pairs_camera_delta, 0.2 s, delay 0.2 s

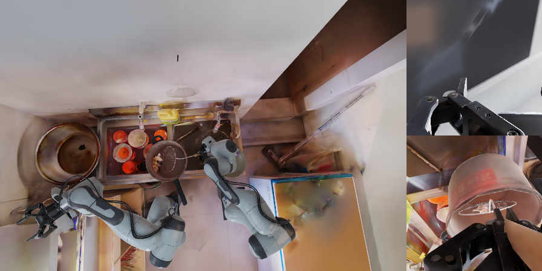R -32 131 1243, -51 23 83, -9 95 -31, 11. L -777 417 814, -74 54 -41, 65 74 -18, 87. Camera 1568, 3 -17 -99

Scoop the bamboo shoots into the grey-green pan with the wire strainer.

R: position x=+8 y=+14 z=+2 rotation rx=+0.1 ry=-2.4 rz=-0.2 grip=-11 | L: position x=+0 y=+0 z=+0 grip=+1
